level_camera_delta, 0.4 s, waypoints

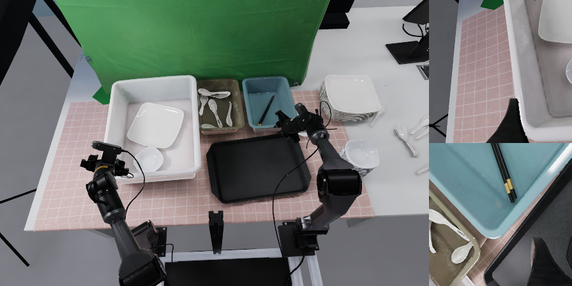R 260 900 565, -26 87 42, 56 49 -66, 25. L -387 792 373, -34 66 67, 88 48 -2, 60. Camera 1055, -1 87 48, 100 1 0

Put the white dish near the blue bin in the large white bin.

R667545523499536498501 L500500500500500500499
